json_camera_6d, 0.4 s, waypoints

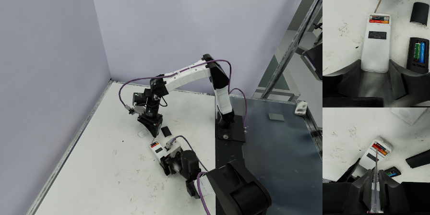R -31 124 887, -18 84 51, 40 -41 82, 11. L 23 247 875, -59 -25 76, 77 -47 44, 55. Camera 826, 1 -68 -73
{"right": {"position": [-0.031, 0.124, 0.887], "rotation": [-0.897, -0.351, 0.268, 0.405, -0.412, 0.816], "gripper": 0.011}, "left": {"position": [0.023, 0.247, 0.875], "rotation": [-0.248, -0.845, -0.475, 0.766, -0.471, 0.438], "gripper": 0.055}}

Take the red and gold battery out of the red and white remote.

{"right": {"position": [-0.031, 0.122, 0.888], "rotation": [-0.877, -0.313, 0.365, 0.471, -0.402, 0.785], "gripper": 0.000}, "left": {"position": [0.031, 0.274, 0.884], "rotation": [-0.281, -0.878, -0.387, 0.774, -0.446, 0.449], "gripper": 0.020}}
